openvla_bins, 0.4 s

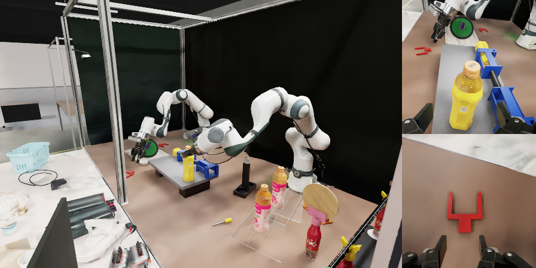R -497 203 1705, -27 95 -15, -84 -15 53, 48. L -48 109 1252, -31 30 90, 86 -30 40, 87. Camera 755, 0 -96 -28

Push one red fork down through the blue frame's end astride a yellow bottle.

128 128 128 128 128 128 140 128 163 136 170 123 165 254
